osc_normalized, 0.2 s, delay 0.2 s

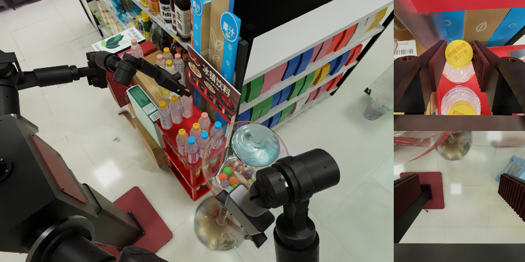R 329 -462 352, 1 2 -100, -2 -100 -2, 86. L 605 110 193, 56 -10 -83, -17 -99 0, 29. Camera 182 -476 1038, 32 39 -86, 76 -65 -1

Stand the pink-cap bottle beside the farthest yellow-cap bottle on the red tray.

[0.000, 0.000, 0.000, 0.000, 0.000, 0.000, -1.00, 0.000, -0.004, 0.022, -0.001, -0.004, -0.004, -0.16]
